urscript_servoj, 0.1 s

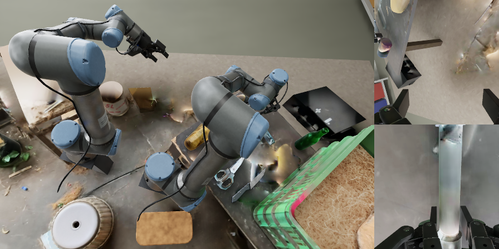R joints -113 -114 -104 -53 90 113, 483 -547 54, -1 0 -100, -68 73 0, 30. L joints -77 -102 -113 -67 44 198, 536 -11 159, 3 -73 -68, 3 68 -73, 87. Camera -167 -275 1086, 39 3 -92, 31 -95 10
servoj([-1.9739, -1.9828, -1.8104, -0.9232, 1.5690, 1.9756]) # right
rq_move(169) # right
servoj([-1.3500, -1.7812, -1.9636, -1.1689, 0.7665, 3.4621]) # left
rq_move(1) # left

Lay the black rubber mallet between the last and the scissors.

servoj([-1.9919, -1.9170, -1.8966, -0.9024, 1.5705, 2.1872]) # right
rq_move(255) # right
rq_move(0) # left
